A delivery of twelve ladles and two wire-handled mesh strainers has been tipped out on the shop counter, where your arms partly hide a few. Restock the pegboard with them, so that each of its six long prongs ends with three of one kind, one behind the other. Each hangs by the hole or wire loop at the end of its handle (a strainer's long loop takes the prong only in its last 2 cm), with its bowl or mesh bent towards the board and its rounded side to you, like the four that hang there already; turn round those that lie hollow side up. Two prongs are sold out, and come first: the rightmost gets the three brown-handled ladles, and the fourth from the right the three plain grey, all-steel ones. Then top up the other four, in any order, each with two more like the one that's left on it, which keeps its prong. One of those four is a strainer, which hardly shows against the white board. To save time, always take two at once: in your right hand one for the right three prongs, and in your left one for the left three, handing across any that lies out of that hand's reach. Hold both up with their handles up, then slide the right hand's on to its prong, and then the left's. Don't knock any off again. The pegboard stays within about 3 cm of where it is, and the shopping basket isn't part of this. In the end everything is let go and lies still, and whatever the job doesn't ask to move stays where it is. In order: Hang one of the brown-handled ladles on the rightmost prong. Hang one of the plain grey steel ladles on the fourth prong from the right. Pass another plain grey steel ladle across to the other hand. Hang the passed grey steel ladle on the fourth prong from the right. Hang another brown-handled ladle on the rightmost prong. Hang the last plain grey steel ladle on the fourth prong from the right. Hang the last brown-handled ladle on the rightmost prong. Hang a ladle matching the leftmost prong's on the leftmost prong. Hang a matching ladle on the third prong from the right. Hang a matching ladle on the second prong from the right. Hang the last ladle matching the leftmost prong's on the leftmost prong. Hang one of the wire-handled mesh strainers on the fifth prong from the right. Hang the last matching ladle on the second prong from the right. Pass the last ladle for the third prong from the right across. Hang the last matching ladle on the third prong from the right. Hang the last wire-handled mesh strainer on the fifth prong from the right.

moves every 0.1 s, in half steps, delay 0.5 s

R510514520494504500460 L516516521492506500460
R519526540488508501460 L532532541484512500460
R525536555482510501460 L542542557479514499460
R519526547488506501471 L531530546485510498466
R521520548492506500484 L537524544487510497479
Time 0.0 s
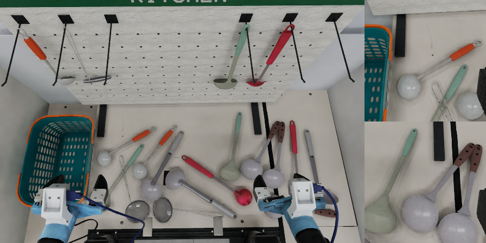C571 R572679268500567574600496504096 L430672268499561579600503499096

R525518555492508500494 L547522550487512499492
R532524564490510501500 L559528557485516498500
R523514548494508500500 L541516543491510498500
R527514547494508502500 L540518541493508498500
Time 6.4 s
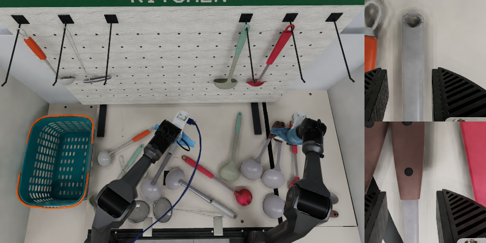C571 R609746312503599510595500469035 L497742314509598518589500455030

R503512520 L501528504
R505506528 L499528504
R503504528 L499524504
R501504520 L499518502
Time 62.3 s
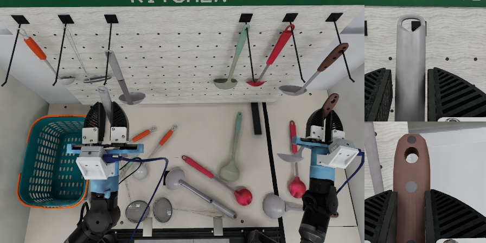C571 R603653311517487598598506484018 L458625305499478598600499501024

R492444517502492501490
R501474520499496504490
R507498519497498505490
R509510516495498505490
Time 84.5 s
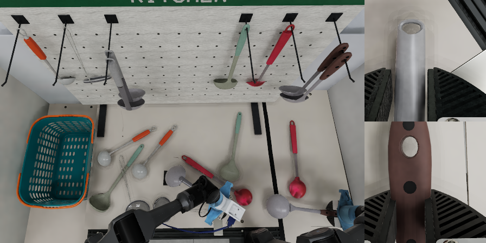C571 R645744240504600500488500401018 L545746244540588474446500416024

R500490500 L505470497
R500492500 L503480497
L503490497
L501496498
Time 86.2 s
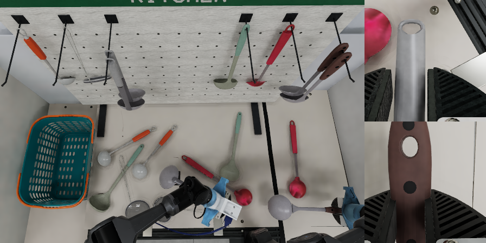C571 R644731245512599508499508400018 L542730248553583484458509410024

R476426558523470477490 L456430561517462471490
R474424559523470477490 L455430562517462471490
R472424559523472477490 L453430562516462469490
R472424557523472477490 L448430562517462471490
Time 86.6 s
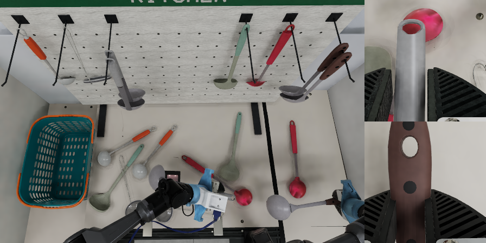C571 R639719253520595522517519403018 L535717258568574503479523405024

R471424555524472475490 L446430560519462470490
R471422555524472475490 L443430559519462470490
R472420557524472475490 L441430559519464470490
R474418557526472472490 L439428558519464470490
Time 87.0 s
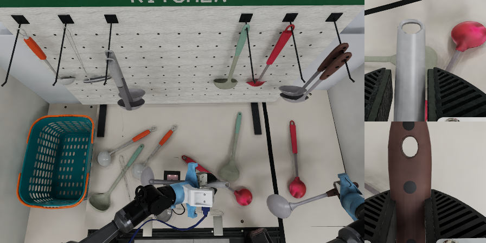C571 R635707262527589538535527411018 L528704266576560523502533406024

R474416557526474472490 L435428557519462470490
R473416555528474472490 L432428556521462471490
R471414555528474472490 L430428554521462471490
R471412553528474472490 L425426553519462472490
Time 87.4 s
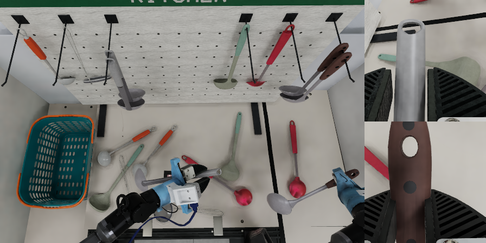C571 R629695269529580552553532421018 L520692274579544543526539412024

R469410554528474472490 L422426550519462470490
R468410552528476474490 L419426547519462470490
R468410550530476473490 L419426545519462470490
R465408549530476473490 L416428543519460470490
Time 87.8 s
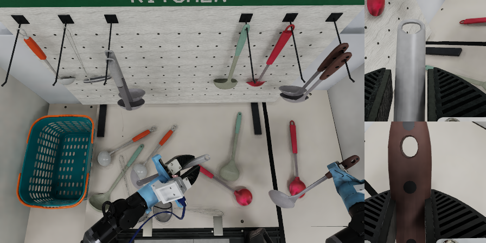C571 R623683277529569566569532436018 L510680281575526561549540422024

R465408549530476473490 L414428542519460470490
R465408547530476473490 L411428538519460472490
R464408545530476473490 L410430535520460474490
R462408543530478473490 L411428530520460474490
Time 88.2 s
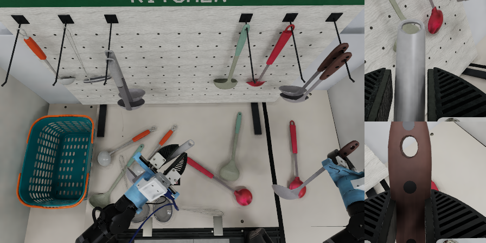C571 R617671285526556579583529452018 L499668288565508576569537437024

R464410543531478475490 L410426528521460471490
R466412544531478475490 L409422524521460471490
R466414544531478475490 L409420523521460471490
R467416546529478478490 L411424522519460472490
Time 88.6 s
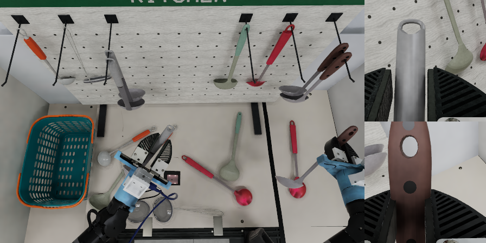C571 R610659292519542589593522470018 L487656294549491587585528455024

R469418546529480478490 L415432521519462472490
R482424540523488486490 L433436522515468477490
R495430536516494491490 L452440521512476484490
R506436531510500499490 L475442521509484494490
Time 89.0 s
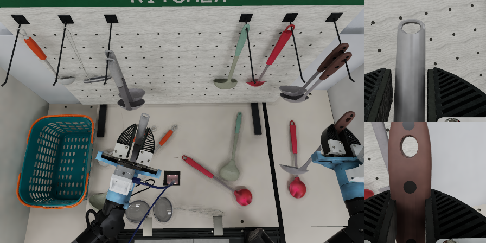C571 R601645298509526596599510487018 L473645298528476593596516476024

R512442530507504502490 L488444524504490501490
R516466523503504505490 L495464520503494505490
R514484515503504505490 L504484514500496506490
R513496511 L507500511500498506490
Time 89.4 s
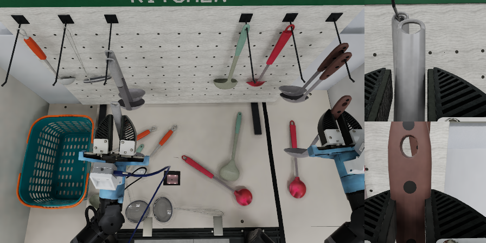C571 R594634304499514599600498501018 L461633301506465594600501494024

R511500511 L507504511500496506490
R513500511 L508504508500498508490
R513500511 L508502506502498508490
R513498509 L505500505502498506490
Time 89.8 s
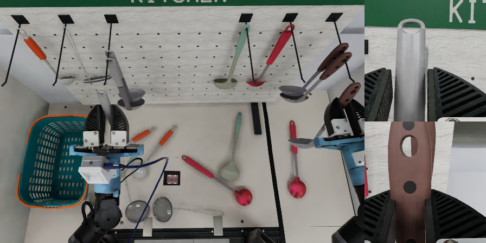C571 R594625307499511599600497502018 L457624304500462593600497499024

R508496506 L505498503
R505496503
R502496501
L498496499
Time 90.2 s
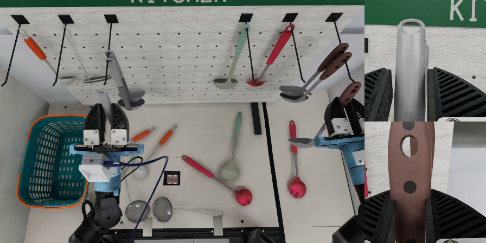C571 R594625307498511599600498502018 L458625304500463593600498499024

L496496499
hold
hold
hold
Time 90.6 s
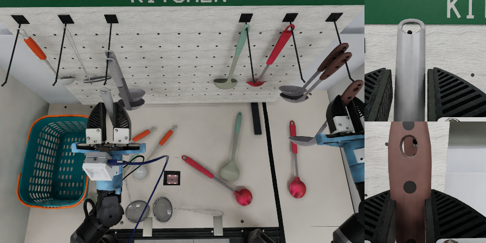C571 R595625308500510599600499501018 L459625305500463593600500499024

hold
R503500503 L495502505
R506500507 L492504510
R505500509 L496504509
R503498510500498500490 L504506507
R500498508 L507508504
R498500509 L507508504
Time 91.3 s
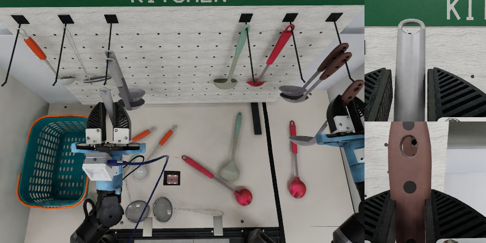C571 R596625308500510599600499500018 L458625305500463593600500500024

R496502509498496501490 L507506502
R496500509 L507508502
R498502509 L507506502
R494504510498496501490 L505506503
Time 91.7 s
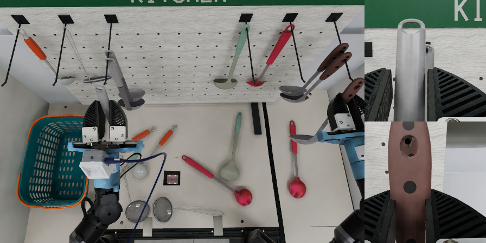C571 R597626310500510599600499501018 L456625306499462592600501502024

R497506511 L502506501
R497508513496496501490 L501504502
R497508513
R497506513
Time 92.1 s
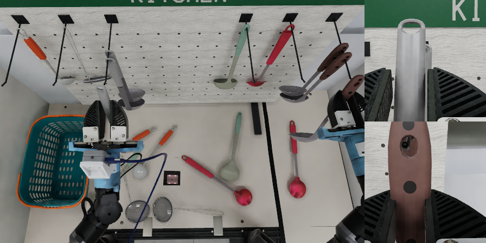C571 R597626312498511599600500502018 L457625306499462593600500501024

R495506514498496501490
R497502513
R499498511499496498490
R497496511
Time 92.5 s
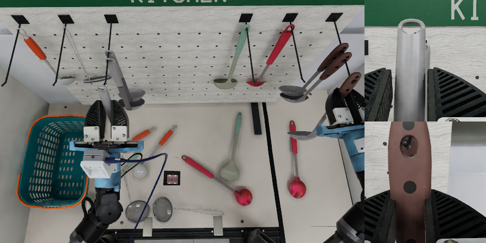C571 R596627314497512599600501503018 L457625306500462593600500500024

R495498512499496498490
R492500510
R495500505
hold
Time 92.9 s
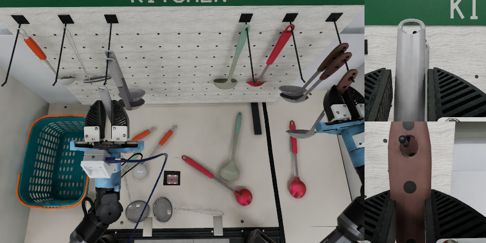C571 R596628316495513599600502505018 L457625306500463593600500500024

hold
hold
hold
hold
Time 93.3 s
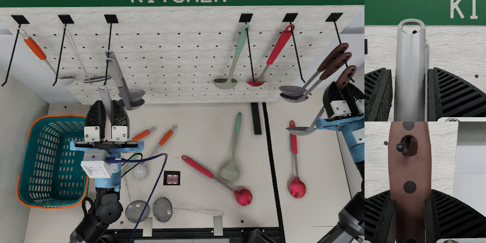C571 R596628319493513599600502507018 L457625306500463593600500500024

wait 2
R498500509515502500490 L503502503500498500490
R498498517529504500490 L506504507
R502496522539508500490 L503504510498498501490
R502494522543510499490 L500500508498496501490
R503494512531508500490 L496496507
R505494503516506500490 L494496510
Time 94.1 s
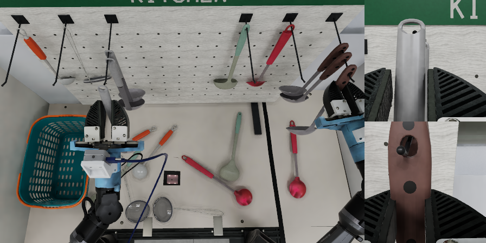C571 R596628319493512599600501507018 L457625306500463593600500500024

R501492496506502500526 L495502514500494500490
R500494492502502499526 L496504516
R499496473502500499520 L496506518498494501490
R499500459502500499505 L496508518
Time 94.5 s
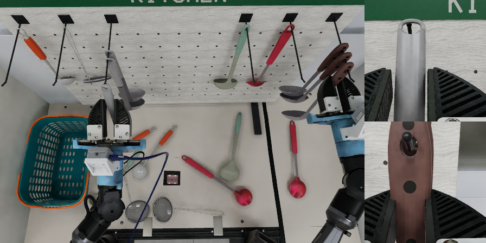C571 R595629324496493600600500504018 L458627308500464593600501500024

R498506461 L495506514498496499490
R495512466 L495502512
R494514471 L495500512
R495514474 L495498512498496499490
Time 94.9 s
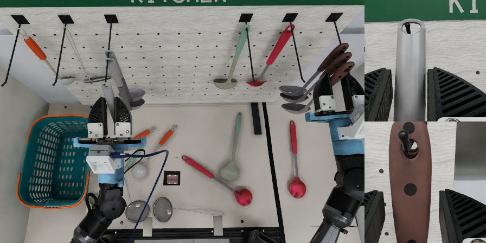C571 R596628324498488599600499502041 L459627309499463593600503502024

R494514479 L496496509
R493514481 L496498507
R494514485 L495498505
R494512491 L496498509
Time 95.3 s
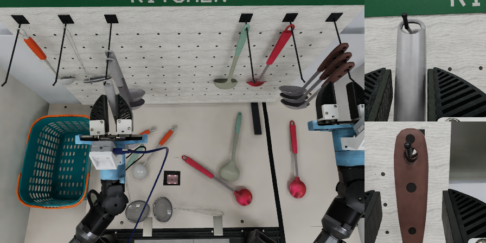C571 R596626317499486599600499501043 L459628311498465593600504503024

R495512495 L496498516500496500490
R496512499 L498498517
R496512499 L499498511
R496512499 L498498507
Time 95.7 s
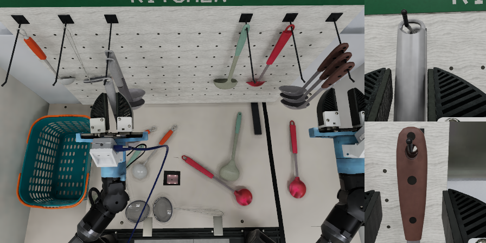C571 R596627313499486599600499501043 L458628313498465594600503504024

R496512499 L497498505
R496510501 L499498504
R496506501
hold
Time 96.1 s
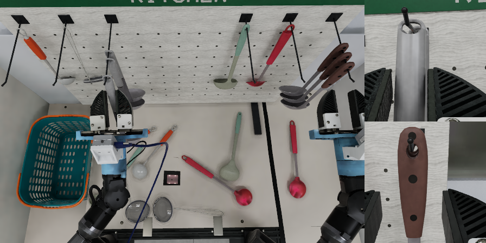C571 R596626313499486599600499501043 L458628314496465594600504505024

hold
hold
hold
hold
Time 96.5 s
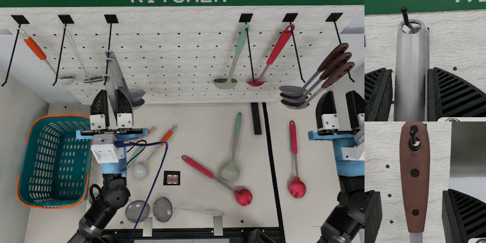C571 R596628313498487599600499502043 L458628315496465594600504506024

R491522498490500503500 L498498507514502498490
R485544498480500503500 L498496515530506496490
R479562497472500505500 L501498520543508497490
R475570500470500504500 L505498519547510498490
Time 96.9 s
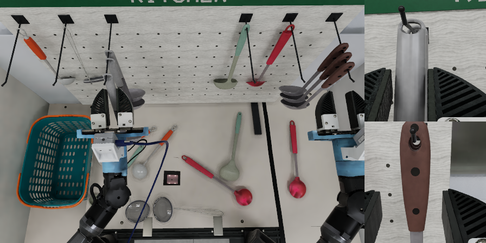C571 R596628313498488599600499502043 L458628315496465594600504506024

R471572501470498504500 L506496509535508499490
R471570500470498504500 L505494497518506499490
R469568500472496505500 L500494492508502500516
R469568502472496505500 L499496490506500500516
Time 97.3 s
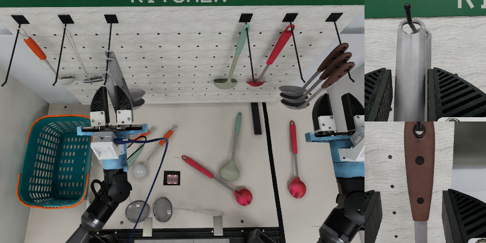C571 R594631312498493600600500502043 L457628318496458591600501505024

R468568503472496505500 L498498469504500501513
R470568504472498505500 L499502451
R470570504471498506500 L502506437
R472568505472498505500 L501506434
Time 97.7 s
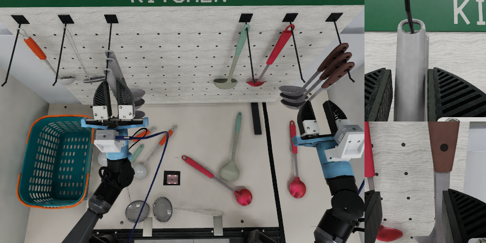C571 R589643312495510599600503504043 L458629321499445583600500501024

R477568508472500505500 L501536450489502507496
R480568512472500503500 L503566466479506516500
R489556513478502502500 L507566481478508518500
R492556515480502501500 L516578491475510521500
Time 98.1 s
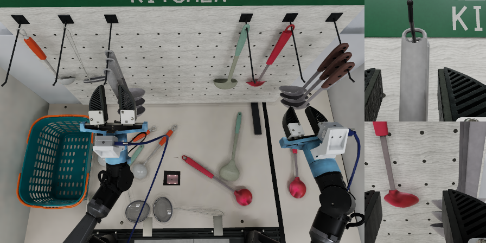C571 R582654312491525596600507507043 L458628316500443582600500500038

R490556515480504501500 L523584492473512524500
R493550514482502503500 L519574493477510523500
R493554514480504503500 L524578496475512523500
R492560517478504502500 L526584495474514526500
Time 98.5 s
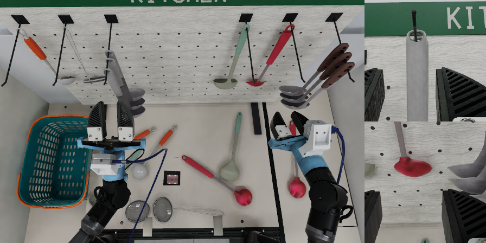C571 R577664312489539592599510508043 L458632308503446584600503499035

R494552516480504501500 L524574496477512523500
R495556518479506499500 L526580495477512521500
R493556521479506499500 L526584497475512521500
R495546518483506498500 L522574496476510519500
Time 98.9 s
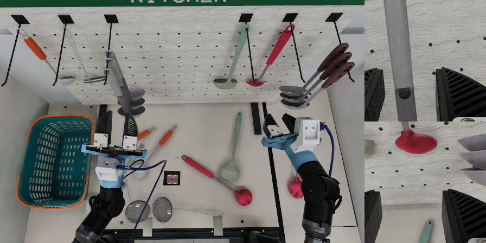C571 R574671313488548587599513507043 L460644306514459590599513491035

R499548519483506498500 L522580496475512521500
R498550523483508498500 L522584496473512522500
R497542521485506498500 L518574497476510519500
R498546523484508496500 L518580497475510521500
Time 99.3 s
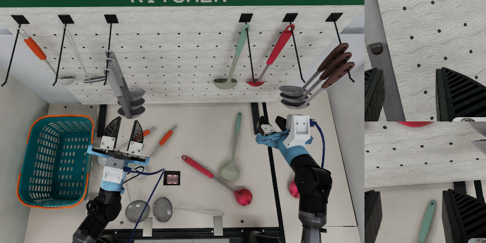C571 R572681314489558581599514504043 L464656306524473593595524482035

R499552525482508496500 L516586498473510524500
R498542523486508495500 L512574497476508519500
R499548525484510496500 L508582500473506522500
R497554528484510494500 L507592502469506525500
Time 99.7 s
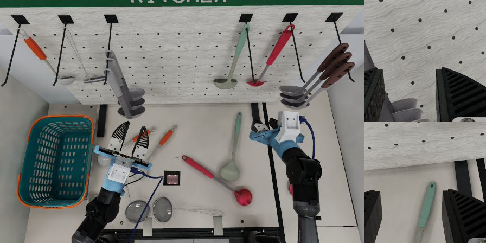C571 R570690316491567574599515499043 L468668305532489594591532473035

R500542525488508495500 L505580503474504519500
R499548525488510495500 L501580504473504522500
R498554530486510493500 L497584505471504524500
R499540525490508494500 L497566503476502519500
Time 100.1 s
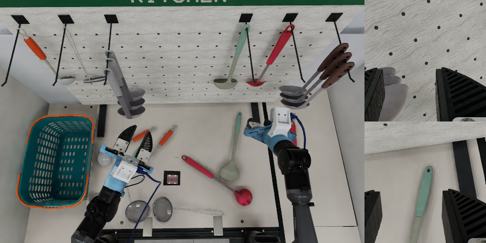C571 R569699318494575566599513494043 L470678305537504593585539464035

R499546527488508495500 L493568506475502521500
R496554530488510493500 L488574509471500524500
R497540526492508494500 L490554509478500518500
R497548526490508494500 L484560510477500523500
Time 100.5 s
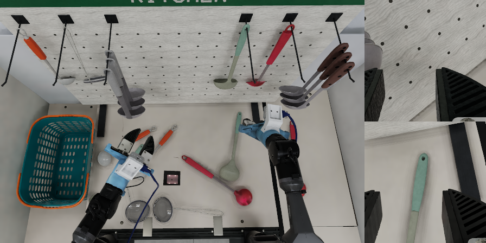C571 R568708321498581559599511489043 L470691305538522590579543456035

R495554528490510492500 L479568516474500528500
R490566534487510491500 L473578524470498535500
R488572532487512491500 L468584527467498538500
R494548524492508494500 L465578532468494536500
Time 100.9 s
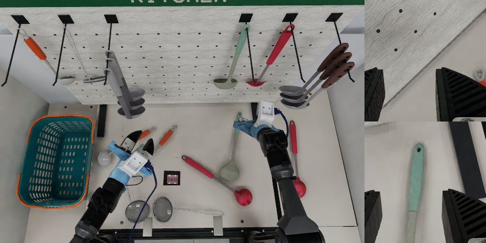C571 R567717324503585552598507483043 L469702306535540585573546449035

R498520517499504496500 L469568531473494530500
R501500512 L474554526477494523500
R503494512 L480544524482496519500
R504494514 L485536521485496514500
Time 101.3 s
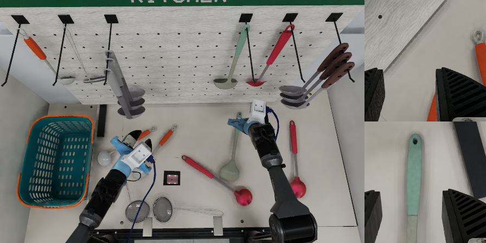C571 R565727327508589545598503478043 L466713309527557578565549442035

R504494514 L489530520489498511500
R503496510 L490524515490498511500
R500500506 L491520513492498508500
R499502504 L492518510494498508500
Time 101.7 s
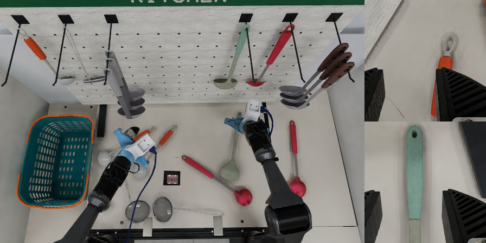C571 R564732328510591541597501476043 L461723314515571569558551436035

R497500505 L494516508494498508500
R499498504 L494516508493498506500
L494516508493498506500
L495512503495498503500
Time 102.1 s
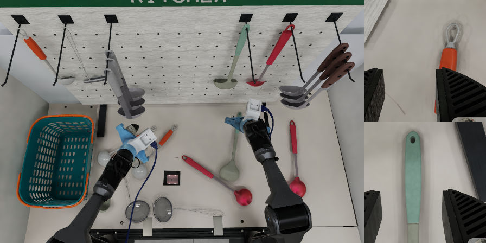C571 R565731329511590542597500476043 L459728318509576565555550433035

L496508501
L498504499
L498504499
L497504497
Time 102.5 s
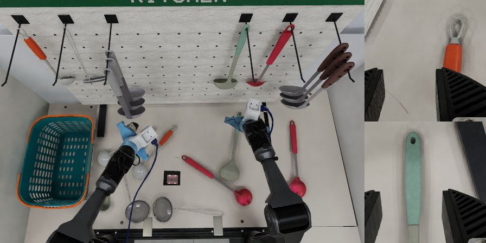C571 R565731329511590542597500476043 L458730320506578563553551432035

L497504497
L498504499
hold
hold
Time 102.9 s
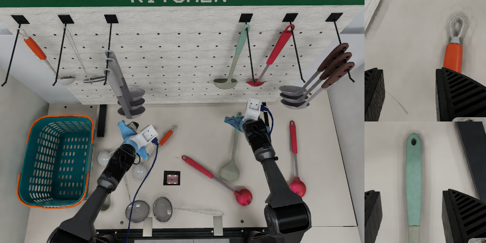C571 R565731329511590543597500476043 L458731320505578562553550432035

hold
hold
hold
R500526506 L504524499486500502500
R500552515 L508550498473500501500
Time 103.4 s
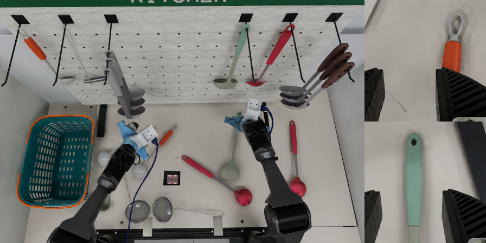C571 R565731329511590543597500476043 L458731320505579561553550432035

R501574518 L509570495463500500500
R504582514 L511574493460500498500
R504562507 L508554492470500498500
R508548506 L507542496479500499500
R508540508 L506536500487500499500
R510534506 L505530503491500498500
